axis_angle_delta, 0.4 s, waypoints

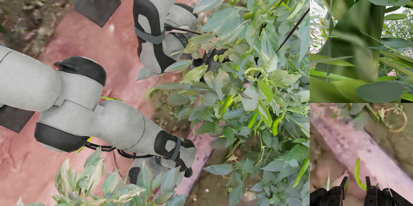R 561 -78 -21, 18 41 -90, 81 -57 -10, 35. L 662 146 490, 99 4 11, 8 -91 -41, 9. Camera 566 -231 1431, -13 19 -97, 82 57 0

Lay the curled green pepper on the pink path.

right position: 0.4 0.9 -1.9; gripper: 2.9
left position: 0.5 0.5 0.0; rotation: -0.26 0.91 -0.33 1.5; gripper: 0.0
